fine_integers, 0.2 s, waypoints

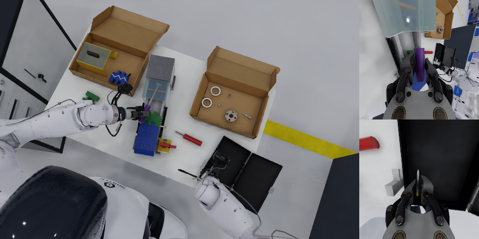R 321 -282 20, 43 3 -90, -20 -97 -13, 5. L 438 63 146, 48 -62 -62, -1 -71 71, 24. Camera 174 -186 1321, 24 9 -97, 36 -93 1
32054,-28192,1952,-29682,3385,-6591,475,43801,6306,14567,22961,2314,5850,2385

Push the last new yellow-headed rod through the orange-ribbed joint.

31852,-28265,1756,-29726,3397,-6512,0,43612,6136,14490,22929,2255,5792,696
